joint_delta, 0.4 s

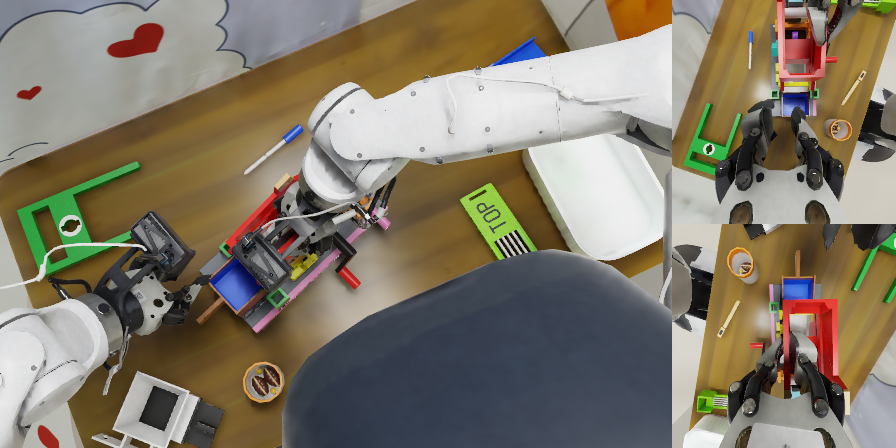R joints 14 -61 -24 -99 -16 -35 35, 346 21 186, -14 49 -86, 95 32 3, 7. L joints 7 -18 10 -117 25 -23 -22, 364 148 198, 23 -67 -71, -94 -33 0, 22. Camera 179 25 1030, 20 -9 -98, -42 -91 0

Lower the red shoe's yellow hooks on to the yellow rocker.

R476532506508462472443493 L500500500500500500500501
